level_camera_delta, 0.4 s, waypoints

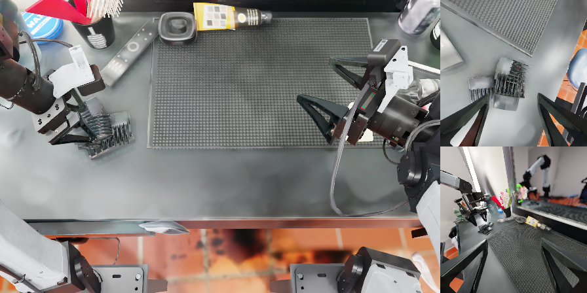R 153 490 281, -78 16 60, 62 13 77, 87. L -246 633 281, 44 90 -4, 43 -25 -87, 79. Camera 701, 0 94 34, 100 -1 0

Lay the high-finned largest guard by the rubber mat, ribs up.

R475516488499483515499 L496492513508519493499
